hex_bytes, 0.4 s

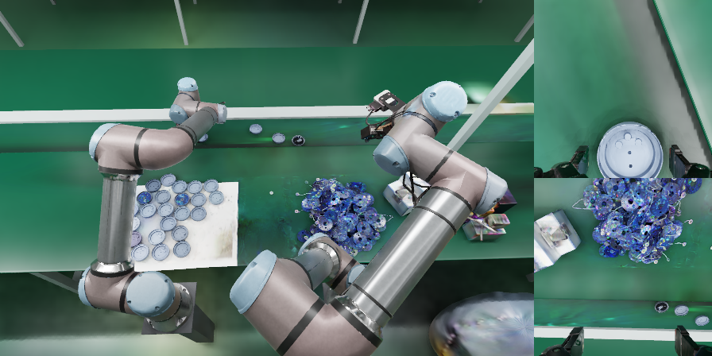R 346 629 579, 1 87 50, -100 3 -3, 88. L -315 1062 976, 0 100 0, -33 0 -94, 80. Camera 1062, 1 83 56, 100 -1 0

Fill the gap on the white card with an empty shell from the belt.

8008008008008008000008018037EA80B7FD800741
